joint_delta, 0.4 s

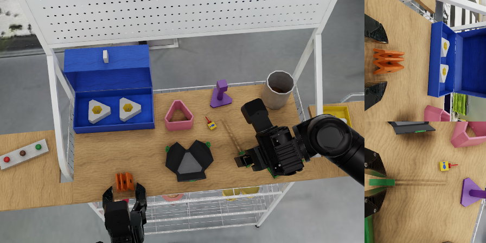R joints -55 -43 59 -95 -123 62 -63, 489 -149 134, 32 12 -94, 32 -95 -1, 20. L joints -51 60 -104 -128 73 -16 74, 440 180 123, 86 6 -51, 7 -100 0, 60. Camera 146 60 1100, 43 -5 -90, -11 -99 0

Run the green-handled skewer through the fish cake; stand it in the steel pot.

R506512505517527501521501 L505498499501490495507483
